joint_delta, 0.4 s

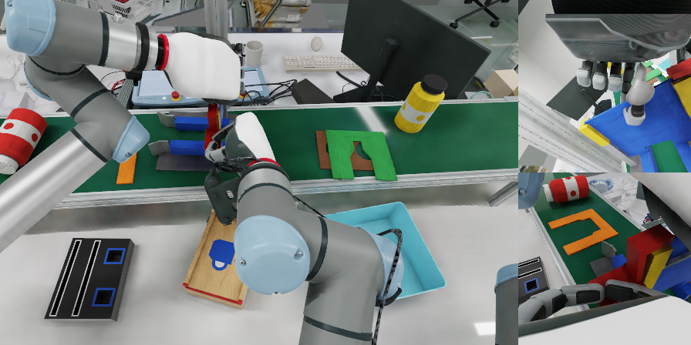R joints 26 -46 115 -98 -313 -193, 582 65 342, 42 77 -48, 88 -47 0, 0, tips -24 112 197, -22 127 202, -33 93 138, -54 91 136, -77 93 132. L joints -56 -142 -82 -158 230 -30, 721 61 364, 50 7 -86, 2 -100 -6, 3, tips 4 118 189, 7 138 191, 21 107 130, 41 110 127, 63 116 119. Camera 182 11 825, 56 -6 -83, -4 -100 5

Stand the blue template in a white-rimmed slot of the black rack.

R494494501501494504500t500500500i500500500m500500500r500500500 L500500500500500500497t500500500m500500500l500500500
